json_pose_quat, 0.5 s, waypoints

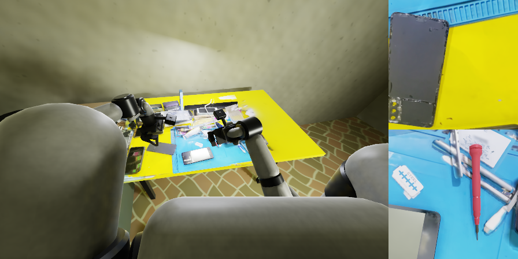R 505 -55 133, 56 24 -79, 40 -91 1, 89. L 479 223 157, -1 -18 -98, -100 4 1, 89. Base. Camera 62 62 626, 70 0 -71, 0 -100 1
{"right": {"position": [0.505, -0.055, 0.133], "rotation": [0.063, -0.925, -0.197, -0.318], "gripper": 0.089}, "left": {"position": [0.479, 0.223, 0.157], "rotation": [0.070, 0.691, -0.717, 0.062], "gripper": 0.089}, "base": [0.000, 0.000, 0.000]}

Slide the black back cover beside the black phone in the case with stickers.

{"right": {"position": [0.505, -0.056, 0.132], "rotation": [0.062, -0.925, -0.196, -0.318]}, "left": {"position": [0.480, 0.223, 0.157], "rotation": [0.074, 0.690, -0.717, 0.064]}, "base": [0.025, 0.002, -0.012]}
